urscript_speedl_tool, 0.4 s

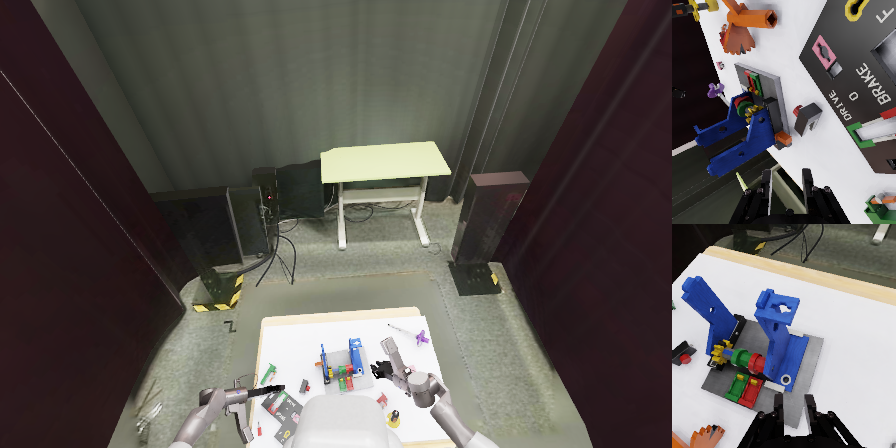R 113 1219 435, -48 70 53, 84 19 51, 20. L -261 1270 369, 78 54 31, -58 82 2, 30. Camera 1386, -2 71 71, 100 3 0

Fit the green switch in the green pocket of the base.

speedl(in_tool([0.000, 0.000, 0.000, 0.00, 0.00, 0.00]), a=5) # right
rq_move(181) # right
speedl(in_tool([-0.063, 0.181, -0.083, -1.06, 0.05, 1.09]), a=5) # left
rq_move(144) # left
